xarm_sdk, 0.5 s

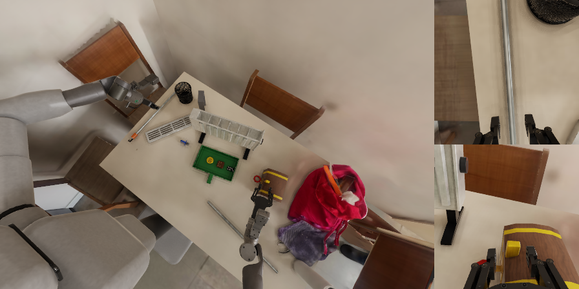R 482 -330 116, 96 22 -17, 25 -95 16, 36. L 516 375 62, 31 -1 -95, -1 -100 0, 30. Camera 353 -161 871, 22 16 -96, 58 -81 0
right.set_servo_cartesian([481.9, -330.1, 116.0, 135.8, -76.6, 58.0])
right.set_gripper_position(419)
left.set_servo_cartesian([516.0, 374.6, 61.7, 179.7, -18.2, -0.7])
left.set_gripper_position(355)

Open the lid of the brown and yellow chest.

right.set_servo_cartesian([489.4, -333.1, 113.8, 165.5, -79.9, 28.4])
right.set_gripper_position(420)
left.set_servo_cartesian([515.8, 374.4, 61.5, 179.7, -18.1, -0.7])
left.set_gripper_position(351)
